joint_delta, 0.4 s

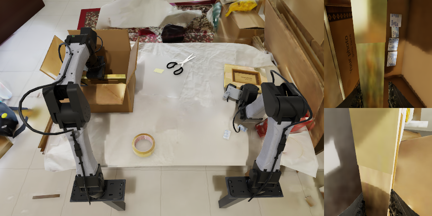R joints -3 121 43 58 17 -84, 479 -390 34, 87 -35 -34, 33 -10 94, 23. L joints 2 120 118 -73 1 -87, 463 324 165, 26 0 -97, 97 -2 26, 24. Camera -162 49 844, 55 0 -84, -2 -100 -1

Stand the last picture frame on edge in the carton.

R499388487445472497477 L505372497469591574499
